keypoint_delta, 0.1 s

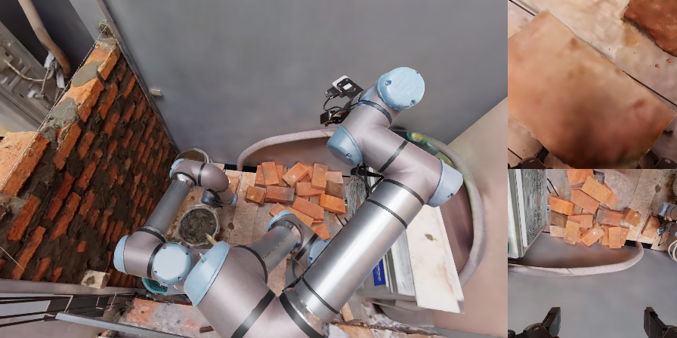R 262 571 486, 0 87 50, -100 1 -3, 88. L -233 1608 690, 16 98 7, 43 0 -90, 88. Camera 1615, -1 87 49, 100 1 0

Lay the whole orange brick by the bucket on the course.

R500500500504500500496500500 L505501500501500502499500501
